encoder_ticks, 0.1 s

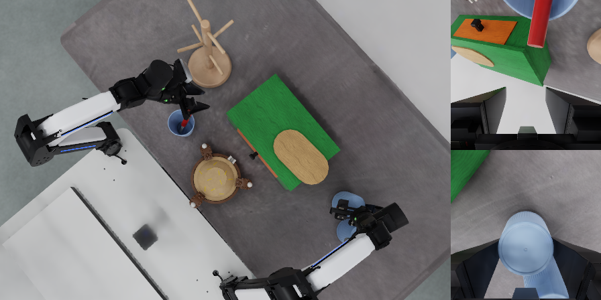R joints -11 115 99 -60 -15 133, 444 -345 105, 25 20 -95, 61 -79 -1, 62. L joints -9 61 45 -22 25 -9, 307 179 180, 61 -54 -59, 35 84 -41, 51. Camera 176 -70 1286, 7 9 -99, 75 -66 0
1922,3359,3178,1366,1880,3560,62,1948,2745,2557,1794,2335,1945,51

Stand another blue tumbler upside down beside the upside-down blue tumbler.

1918,3363,3161,1387,1873,3553,51,1948,2745,2557,1794,2335,1945,50
